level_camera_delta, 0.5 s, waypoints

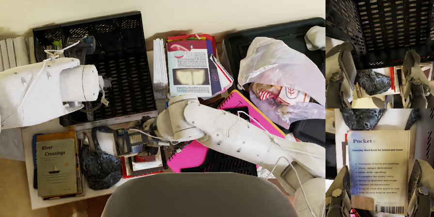R -76 908 99, -56 82 -14, -22 1 98, 80. L -194 848 261, -1 95 31, 100 0 5, 63. Camera 1070, 0 98 21, 100 0 0

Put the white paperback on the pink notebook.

R502485505501501501475 L500500500500500500501
